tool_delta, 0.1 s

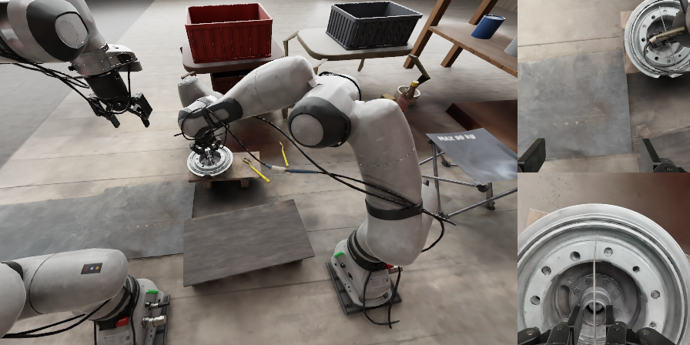R -228 671 643, 0 100 0, 94 0 35, 26. L -389 396 504, 0 100 1, 100 0 1, 89. Camera 821, 0 78 63, 100 0 0

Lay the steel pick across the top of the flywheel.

R497500463500500500524 L500500500
